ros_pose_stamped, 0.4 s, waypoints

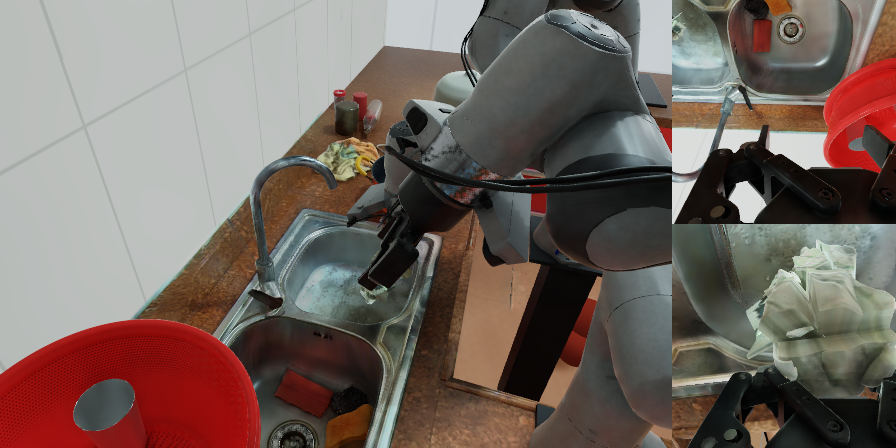R 371 -22 59, -6 2 -100, -15 -99 -1, 71. L 351 358 393, 48 -3 -88, 0 100 -3, 88. Camera 250 799 793, 26 -75 -60, -94 -33 0
right_pose: {position: {x: 0.3708, y: -0.0217, z: 0.0585}, orientation: {x: -0.997, y: 0.075, z: 0.031, w: 0.010}}
right_gripper: {position: 0.0715}
left_pose: {position: {x: 0.3508, y: 0.3580, z: 0.3932}, orientation: {x: -0.003, y: 0.969, z: -0.016, w: 0.246}}
left_gripper: {position: 0.0876}

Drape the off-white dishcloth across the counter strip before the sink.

right_pose: {position: {x: 0.3290, y: -0.0378, z: 0.1246}, orientation: {x: -0.997, y: 0.081, z: 0.001, w: 0.001}}
right_gripper: {position: 0.0326}
left_pose: {position: {x: 0.3508, y: 0.3580, z: 0.3933}, orientation: {x: -0.003, y: 0.969, z: -0.016, w: 0.246}}
